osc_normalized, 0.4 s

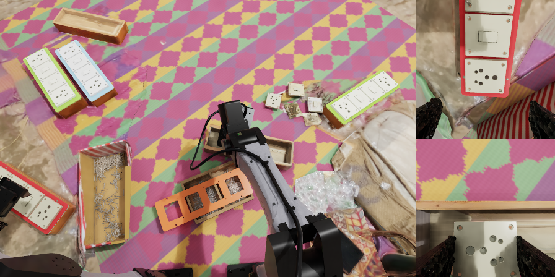R 408 -110 88, 43 -14 -89, -31 -95 0, 58. L 220 490 162, 8 11 -99, 86 -52 1, 84. Camera 145 -1 764, 36 -3 -93, -7 -100 0

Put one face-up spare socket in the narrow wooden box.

[-0.002, 0.000, -0.015, 0.000, 0.000, 0.000, 0.00, 0.000, 0.000, 0.000, 0.000, 0.000, 0.000, -0.79]
